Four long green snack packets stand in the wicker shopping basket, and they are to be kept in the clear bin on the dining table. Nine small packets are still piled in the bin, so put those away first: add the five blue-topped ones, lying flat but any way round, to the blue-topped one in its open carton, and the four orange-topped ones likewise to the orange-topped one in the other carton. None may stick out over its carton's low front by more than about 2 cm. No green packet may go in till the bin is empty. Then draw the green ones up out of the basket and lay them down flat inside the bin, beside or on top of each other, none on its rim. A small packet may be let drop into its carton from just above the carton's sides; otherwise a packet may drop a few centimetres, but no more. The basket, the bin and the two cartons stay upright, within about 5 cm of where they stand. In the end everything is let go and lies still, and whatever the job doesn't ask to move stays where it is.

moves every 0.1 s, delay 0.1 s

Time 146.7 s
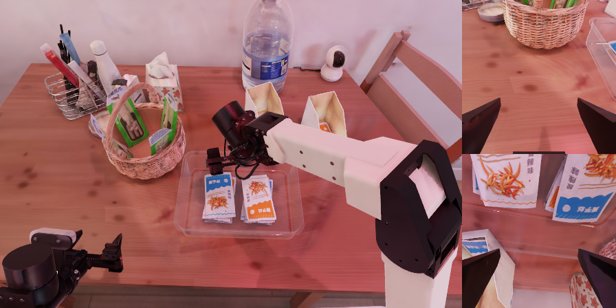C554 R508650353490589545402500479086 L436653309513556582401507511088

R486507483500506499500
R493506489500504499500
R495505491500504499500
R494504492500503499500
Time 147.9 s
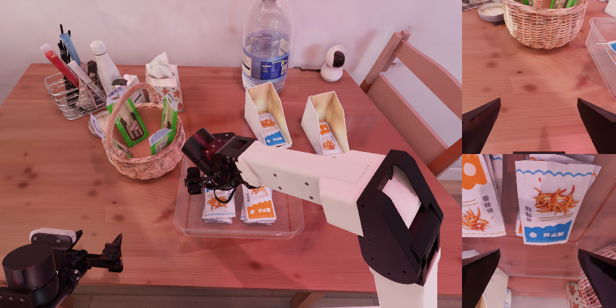C554 R499655343494589545401500487086 L436653309513556582401507511088

R501502499
hold
hold
hold
hold
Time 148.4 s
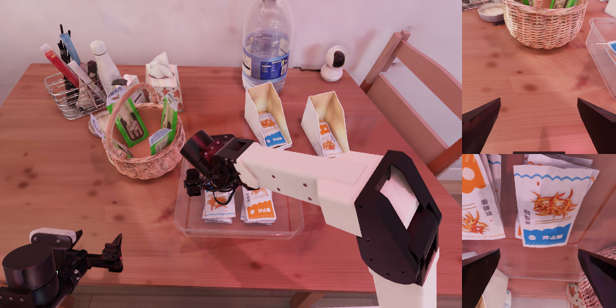C554 R499655342495589545401500487086 L436653309513556582401507511088

hold
hold
hold
R497509496
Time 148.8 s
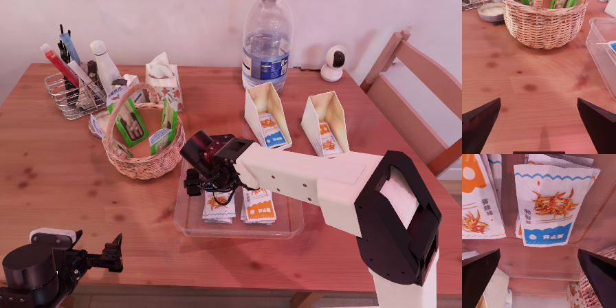C554 R499655342495589545401501488086 L436653309513556582401507511088

R494516492
R494520492
R495518496
R497516499
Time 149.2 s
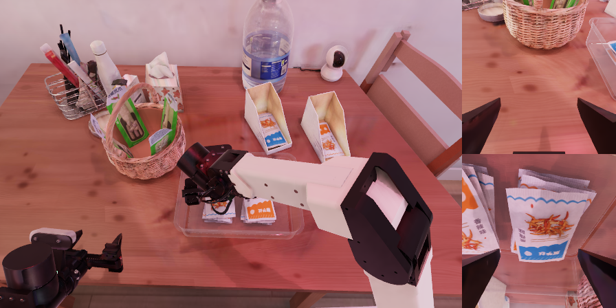C554 R497662339496589545401502488086 L436653309513556582401507511088

R498515501
R499510501
R499506501
R499502501
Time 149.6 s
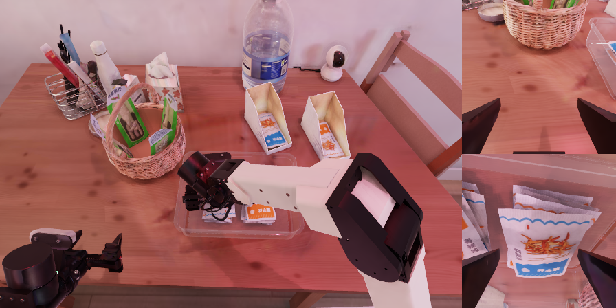C554 R497666339496589545401502488086 L436653309513556582401507511088

R500501501
R500501501500501500464
R500500501500501500464
R500500501500501500478
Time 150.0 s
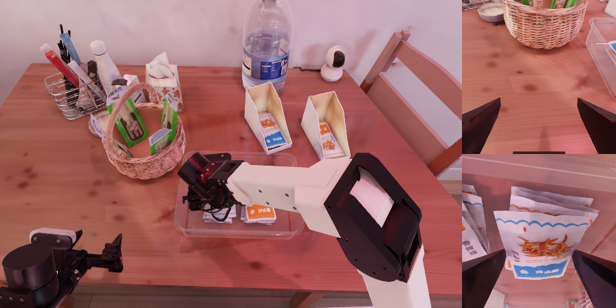C554 R497667339496589545401501488071 L436653309513556582401507511088

R500500500500500500482
R501491500500500500482
R500482500500500500482
R502470502
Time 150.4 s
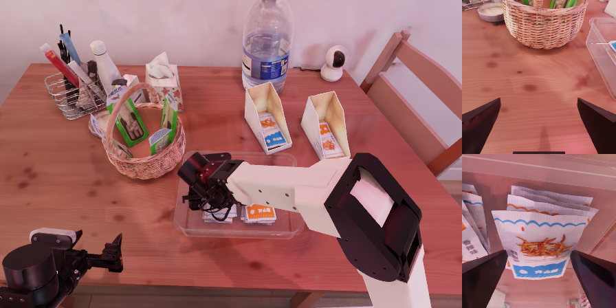C554 R497666339496589545401502489069 L436653309513556582401507511088

R504463504
R507464504
R507466504
R505479502
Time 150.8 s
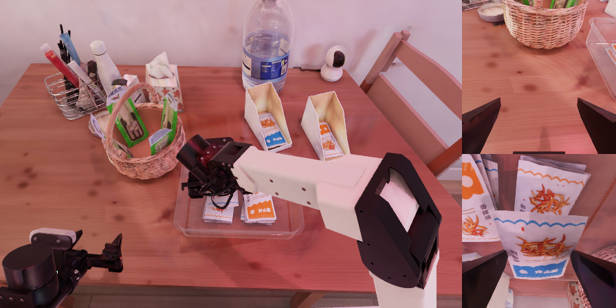C554 R498652341496589546401501490069 L436653309513556582401507511088

R503492500
R501499499
hold
hold
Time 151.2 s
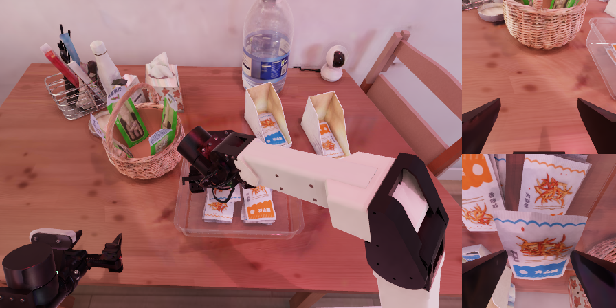C554 R499650341496589546401501489069 L436653309513556582401507511088

hold
hold
hold
hold
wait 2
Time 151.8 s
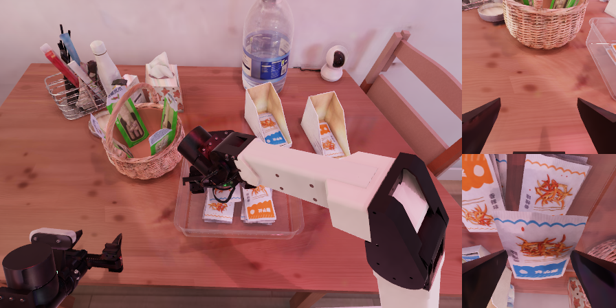C554 R499650341496589545401501489069 L436653309513556582401507511088

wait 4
R509497512
R517494523
R521493530501498500490
R521493530501496500490
R518493529501494501490
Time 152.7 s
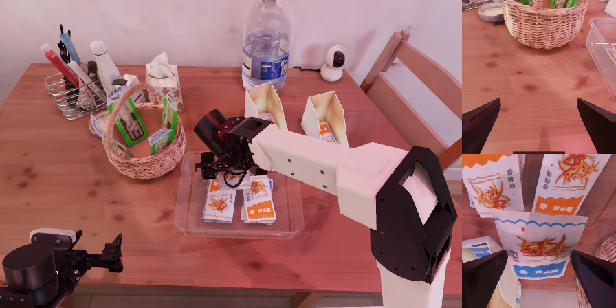C554 R506648350496589545401501489069 L436653309513556582401507511088

R518493530501493501490
R518493530501493500490
R517494531501493500490
R517496530500493500490
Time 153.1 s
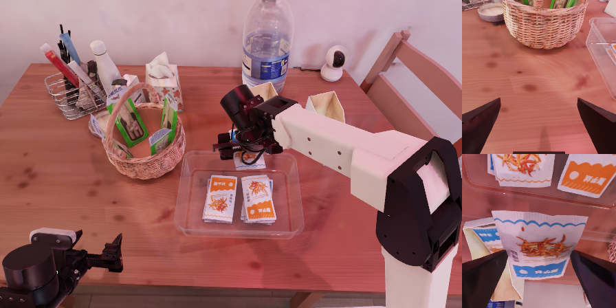C554 R514644361492588546402500482069 L436653309513556582401507511088

R517496530500493500490
R516496530500493500490
R515497529500493500490
R516498526500493500490
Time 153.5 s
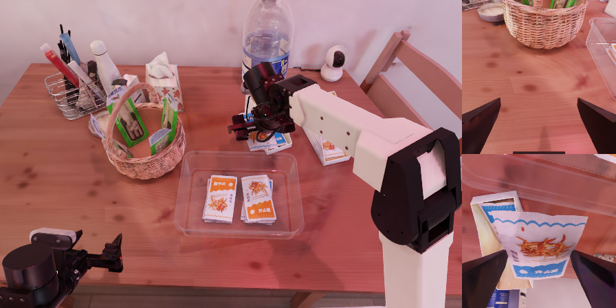C554 R521642374488588546403500476069 L436653309513556582401507511088

R517498523500493500490
R516498521499494500490
R514499520499494500490
R511501519499495500490
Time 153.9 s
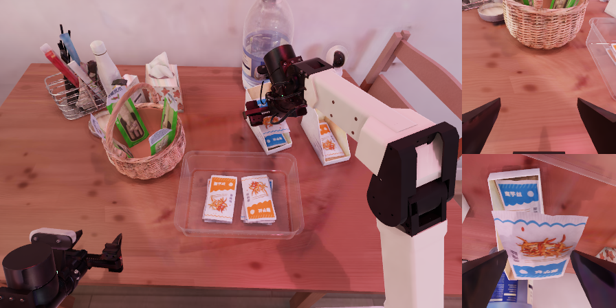C554 R529640383485588546405500470069 L436653309513556582401507511088

R509502518499495500490
R505503518500495500490
R503505518499495500490
R498506518499496501490
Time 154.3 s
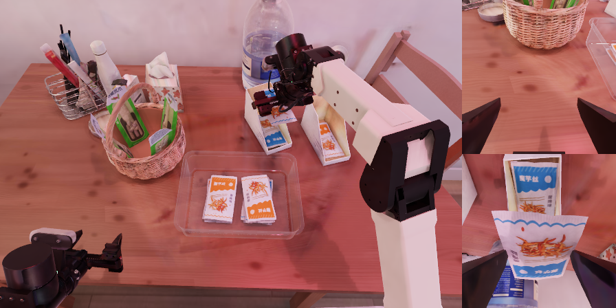C554 R533639392483587546407501464069 L436653309513556582401507511088

R496508517499496501490
R496512510499497501490
R497516504
R497518502
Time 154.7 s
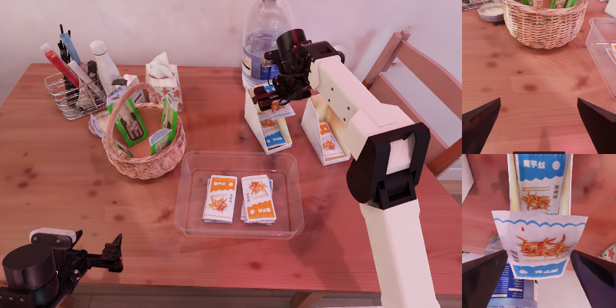C554 R532641396482587545408500462069 L436653309513556582401507511088

R497520502
R497519501
R497514502
R496506502501499501514
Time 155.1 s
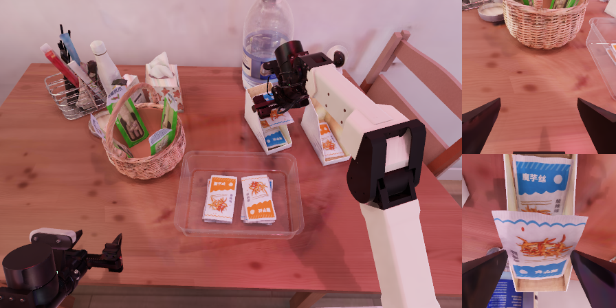C554 R533648396482588543408500462069 L436653309513556582401507511088

R496502502501499501511
R497501501501499501508
R497501501
R499496496
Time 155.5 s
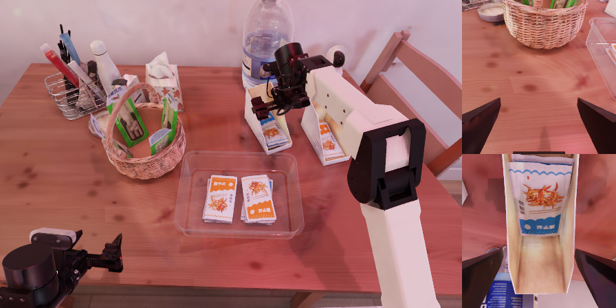C554 R532649397482588544408500461079 L436653309513556582401507511088

R501490491
R503478486
R505469482
R504480487
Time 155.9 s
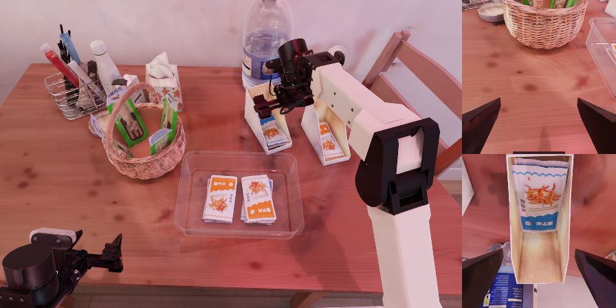C554 R534642393481587545408500461079 L436653309513556582401507511088

R501496494
R499507498
R498507498
R498506499
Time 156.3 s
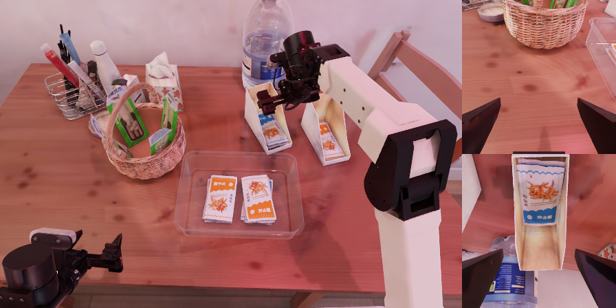C554 R535638391481587546408501461079 L436653309513556582401507511088

R498505499
R497504500
R497504500
R498504500
R498504500
R497504500
R497504500
R498504500
R498504499
R498504499
R497504500
R497503500
R497503500
R498503500
R497503500
R497503500
R498503500
R497504500
R497504500
R498504500
R494507487498502500500
R491511475497504500500
R488510469498506500500
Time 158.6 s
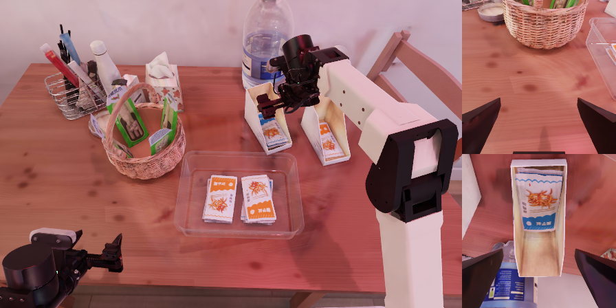C554 R534640387483588543407501462079 L436653309513556582401507511088

R488508471499507501500
R490509472499507501506
R491510472499507501506
R490510471499507500505
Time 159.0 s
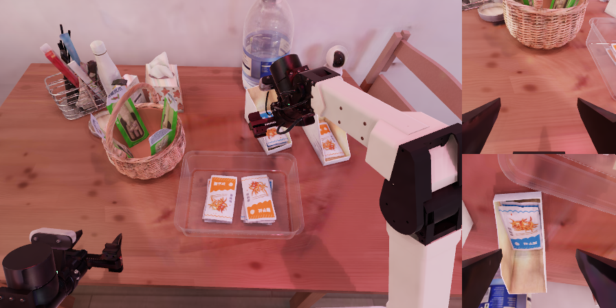C554 R530643374486590541405500468083 L436653309513556582401507511088

R490509471499508500500
R490510470499508500500
R491510471499508500500
R491510471499508500500
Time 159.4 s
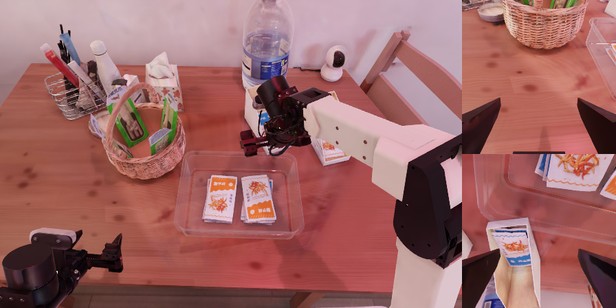C554 R526647361491591540403500477086 L436653309513556582401507511088

R492511471499508500500
R493510473499507500500
R494509477499506500500
R496506486500505501500
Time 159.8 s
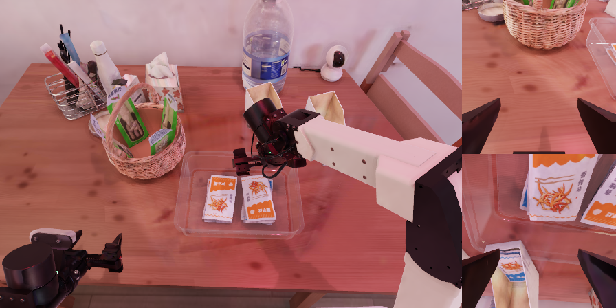C554 R523651350494592539401501484086 L436653309513556582401507511088

R496506488500503501500
R497506489
R496506488
R497504492
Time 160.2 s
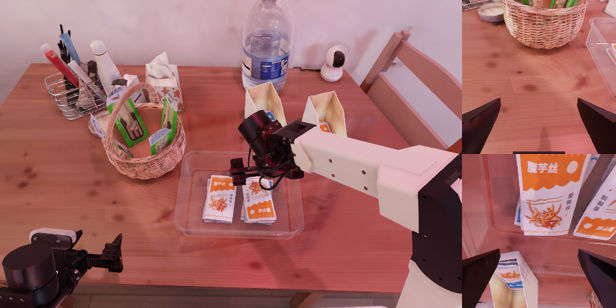C554 R522653346494592538401500485086 L436653309513556582401507511088

R498504494
R499504495
R499505494
R498505494
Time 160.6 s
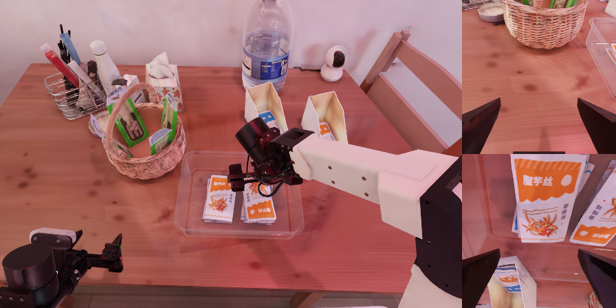C554 R522654343494592538401500485086 L436653309513556582401507511088

R498505494
R498504496
R499502499
hold
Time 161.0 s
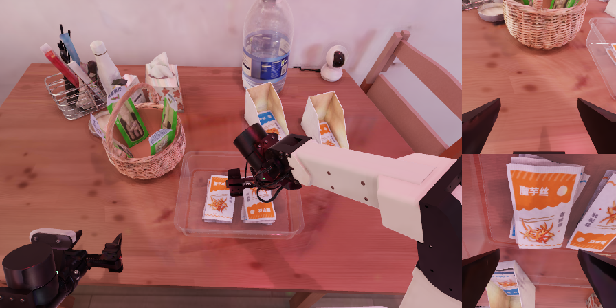C554 R521655341494592538401500485086 L436653309513556582401507511088

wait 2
R500510495
R500518490
R500520491
R499518495
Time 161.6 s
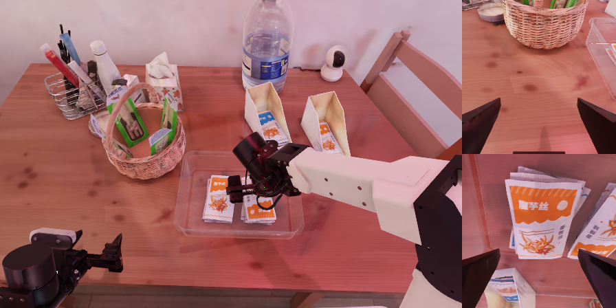C554 R521659338495592538401500486086 L436653309513556582401507511088

R499518498
R499517500
R500512501
R500507501
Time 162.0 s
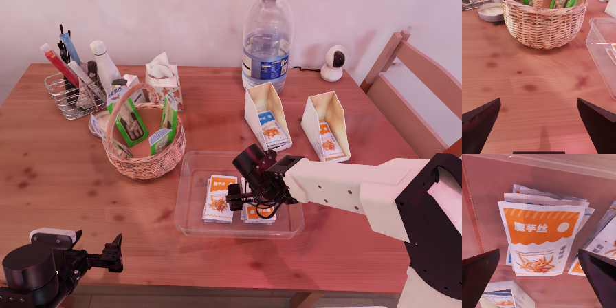C554 R521666337495592539401500486086 L436653309513556582401507511088

R500504501
R501503500
R501503500500501499464
R501502500500501499464
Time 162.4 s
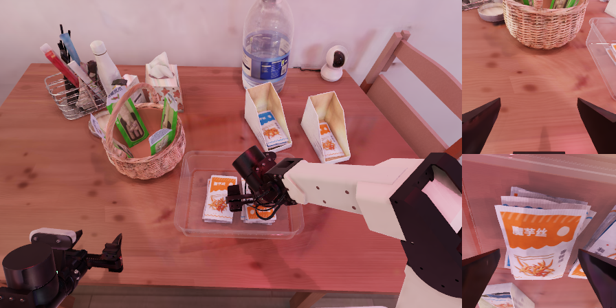C554 R521667338494592539401500486080 L436653309513556582401507511088

R501501500500501500478
R501501500500500500482
R501492500500500499483
R501483500500500499483
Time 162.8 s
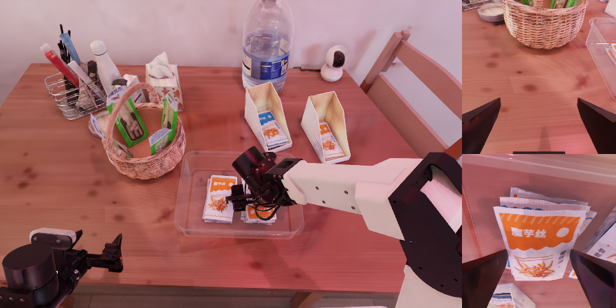C554 R521666338495592539401500486068 L436653309513556582401507511088

R503472501
R506467501
R509466501
R509469500
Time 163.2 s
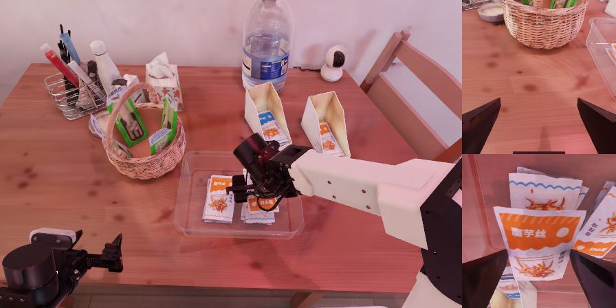C554 R522656339495592540401500487068 L436653309513556582401507511088

R506483499
R503495498
R501501498
hold
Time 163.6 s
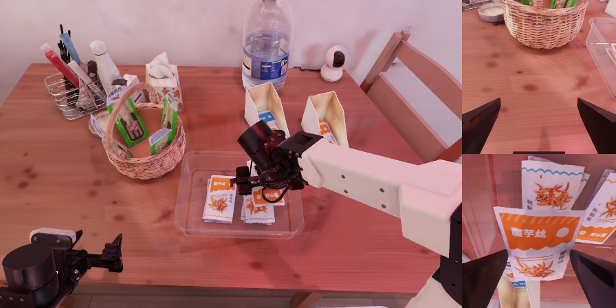C554 R523650339496592540401501487068 L436653309513556582401507511088

hold
hold
hold
R510498509
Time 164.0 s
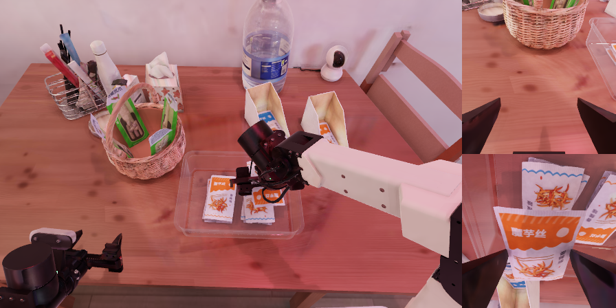C554 R523650339496592539401501487068 L436653309513556582401507511088

R521496517500498501490
R527495522
R525494522502496500490
R523494521501495500490
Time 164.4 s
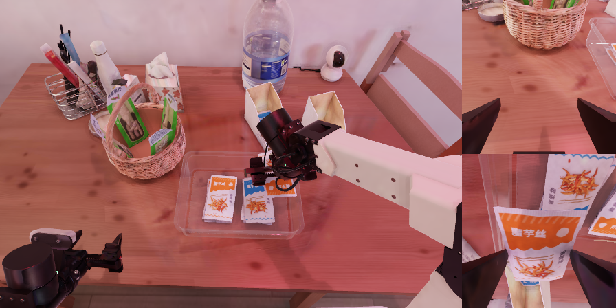C554 R532649345495592539401500486068 L436653309513556582401507511088

R523493523502496501490
R524493523502496501490
R523495522501496500490
R523494523501496500490
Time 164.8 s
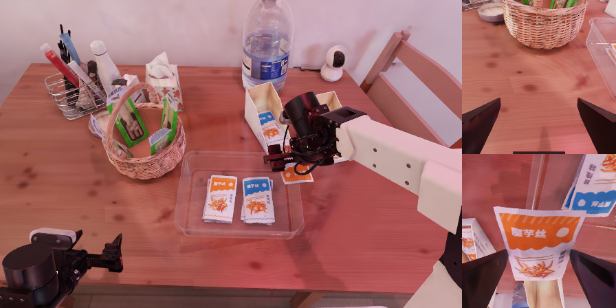C554 R542646353493592540401500483068 L436653309513556582401507511088

R523495522501496501490
R524495521500496501490
R523495522500496500490
R523495521500496500490
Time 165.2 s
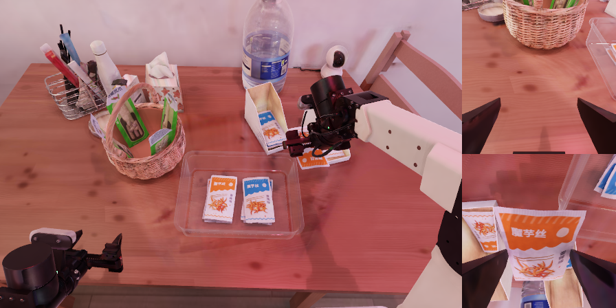C554 R552644362492591540402500480068 L436653309513556582401507511088

R522496521500495501490
R522496520501496501490
R520496520501496501490
R518496519500496500490
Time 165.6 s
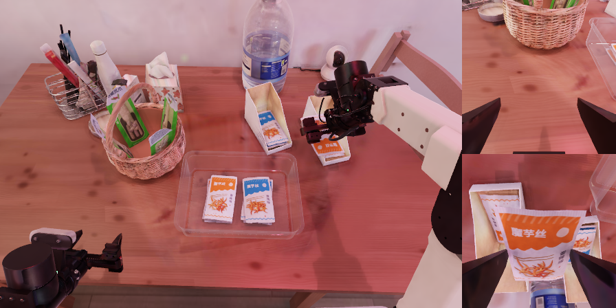C554 R563642372490591541403500477068 L436653309513556582401507511088

R517497519500496501490
R510499510
R508499509
R507498511
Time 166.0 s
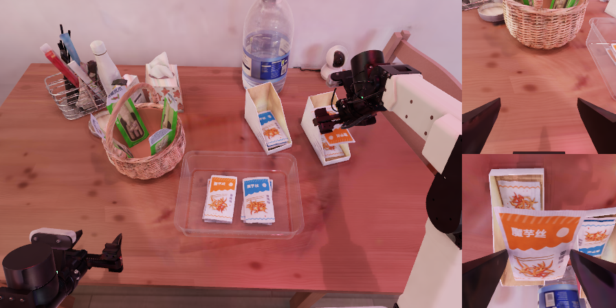C554 R568641377489591541403500474068 L436653309513556582401507511088

R508498511
R505500506
R503500506
R502500507
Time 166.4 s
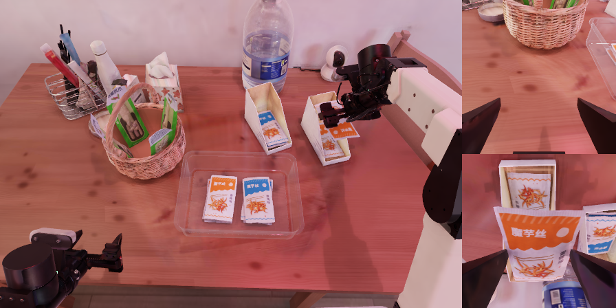C554 R572641380489591541403500474068 L436653309513556582401507511088

R502500507
R502500506
R502500506
R502500506
